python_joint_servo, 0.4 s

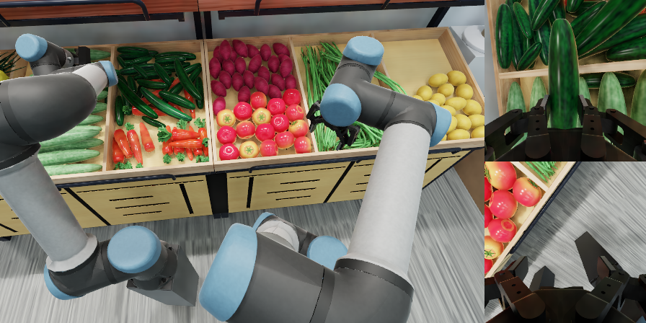R joints -204 -116 117 -89 -91 17, 323 -251 894, -4 0 -100, -66 -75 2, 85. L joints -158 -63 96 -155 -106 105, 653 586 793, 58 -7 -81, -81 -6 -58, 33. Camera -171 -18 1539, 53 1 -85, 5 -100 2
right.servo_j([-3.567, -2.027, 2.043, -1.553, -1.586, 0.296])
right.gripper.move(0.085)
left.servo_j([-2.751, -1.108, 1.674, -2.701, -1.859, 1.833])
left.gripper.move(0.033)

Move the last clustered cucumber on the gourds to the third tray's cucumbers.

left.servo_j([-3.070, -1.222, 1.851, -2.905, -1.635, 1.693])
left.gripper.move(0.016)
